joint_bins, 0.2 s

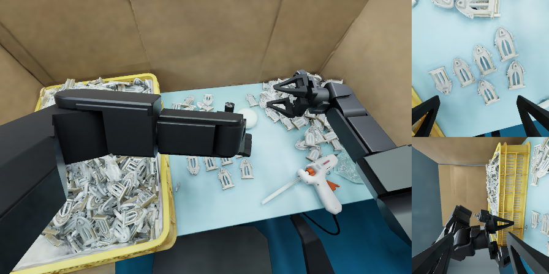R joints -26 27 20 -65 -122 6 81, 580 -167 243, 8 100 -1, 0 -1 -100, 66. L joints 55 -7 -95 95 88 80 -46, 474 -26 129, 16 -2 -99, -16 -99 0, 99. Torso joints 17. Base. Camera 218 25 635, 50 0 -86, 0 -100 -1

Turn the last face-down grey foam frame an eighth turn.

128 128 128 128 128 128 128 168 128 127 128 129 128 127 128 255 128 128 128 128
